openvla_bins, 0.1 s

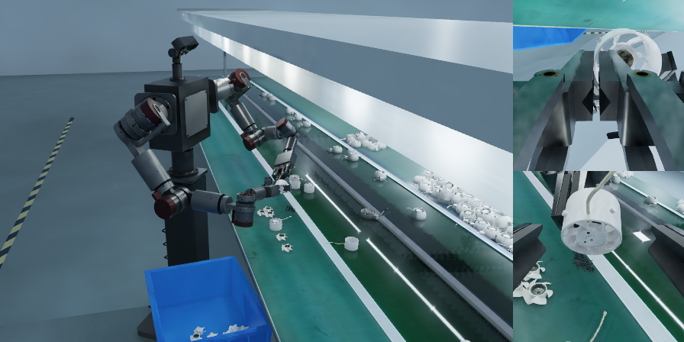R 95 68 1869, 38 -6 92, 92 -10 -38, 73. L 90 57 1930, -25 64 -72, 82 -25 -51, 3. Camera 871, 0 -94 -34

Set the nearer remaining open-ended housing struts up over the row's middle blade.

129 128 127 138 128 124 229 128 128 128 115 130 133 0
